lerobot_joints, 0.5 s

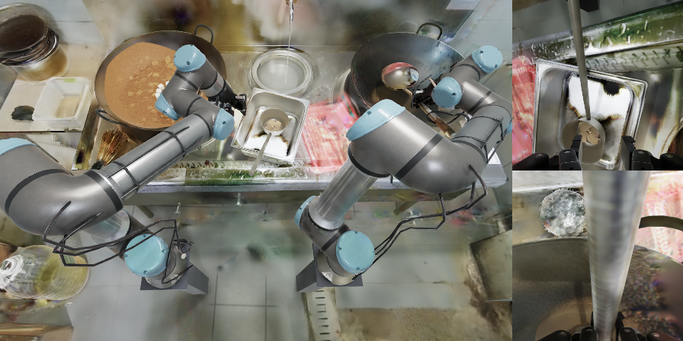R joints 40 -77 94 -114 -74 -41, 546 -637 242, 29 8 -95, 12 99 12, 15. L joints 53 -92 109 -128 -103 -31, 484 44 279, 15 -38 -91, 16 92 -36, 42. Camera -169 -5 1086, 46 -1 -89, -2 -100 1
{"right_j1.pos": 40.2, "right_j2.pos": -77.4, "right_j3.pos": 93.9, "right_j4.pos": -114.1, "right_j5.pos": -74.2, "right_j6.pos": -40.7, "right_grip.pos": 17, "left_j1.pos": 53.3, "left_j2.pos": -91.8, "left_j3.pos": 109.3, "left_j4.pos": -128.4, "left_j5.pos": -102.6, "left_j6.pos": -31.1, "left_grip.pos": 48}

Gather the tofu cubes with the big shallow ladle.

{"right_j1.pos": 38.3, "right_j2.pos": -69.7, "right_j3.pos": 95.7, "right_j4.pos": -121.8, "right_j5.pos": -74.5, "right_j6.pos": -40.1, "right_grip.pos": 0, "left_j1.pos": 48.3, "left_j2.pos": -78.6, "left_j3.pos": 110.6, "left_j4.pos": -141.5, "left_j5.pos": -102.2, "left_j6.pos": -39.2, "left_grip.pos": 48}
